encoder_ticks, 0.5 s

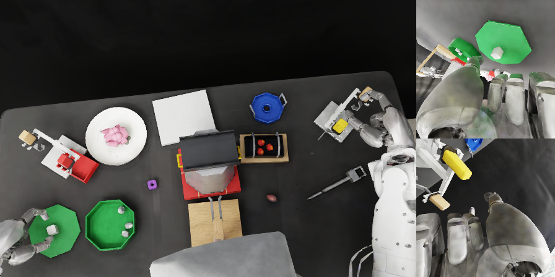R joints 7 -17 113 98 -117 16 -8, 496 -400 192, 72 47 -50, -56 83 -2, 44, tips -45 -68 200, -43 -121 199, -19 -77 100, 0 -79 94, 19 -84 81. L joints -20 -62 98 85 -110 7 26, 344 421 58, 10 -49 -87, 98 21 0, 45, tips -47 72 199, -45 125 199, -17 76 101, 2 78 95, 21 81 85. Camera 181 25 1073, 32 -5 -95, -16 -99 0
2123,1858,3339,3158,719,2233,1961,44,-45,-68,200,-43,-121,199,-19,-77,100,0,-79,94,19,-84,81,1815,1346,3163,3012,794,2127,2348,45,-47,72,199,-45,125,199,-17,76,101,2,78,95,21,81,85

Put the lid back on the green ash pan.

2123,1858,3339,3158,719,2233,1961,47,-45,-68,200,-43,-121,199,-19,-77,100,0,-79,94,19,-84,81,1854,1359,3122,2983,776,2114,2357,47,-47,72,199,-45,124,199,-17,76,101,2,78,95,21,81,85
